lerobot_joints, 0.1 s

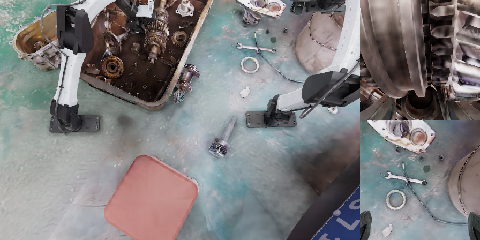R joints -13 78 99 -84 -6 -11, 279 -444 307, 46 1 -89, 1 -100 -1, 98. L joints -25 146 129 -66 26 75, 440 115 30, -8 -45 -89, -98 19 -1, 53. Camera -240 -30 894, 27 0 -96, -2 -100 -1
{"right_j1.pos": -12.6, "right_j2.pos": 78.0, "right_j3.pos": 99.4, "right_j4.pos": -84.4, "right_j5.pos": -6.3, "right_j6.pos": -11.4, "right_grip.pos": 100, "left_j1.pos": -24.9, "left_j2.pos": 146.1, "left_j3.pos": 129.1, "left_j4.pos": -65.6, "left_j5.pos": 26.2, "left_j6.pos": 74.9, "left_grip.pos": 54}

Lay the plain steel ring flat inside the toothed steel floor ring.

{"right_j1.pos": -12.6, "right_j2.pos": 78.0, "right_j3.pos": 99.4, "right_j4.pos": -84.4, "right_j5.pos": -6.3, "right_j6.pos": -11.4, "right_grip.pos": 100, "left_j1.pos": -25.0, "left_j2.pos": 146.2, "left_j3.pos": 129.1, "left_j4.pos": -65.6, "left_j5.pos": 25.8, "left_j6.pos": 74.8, "left_grip.pos": 48}
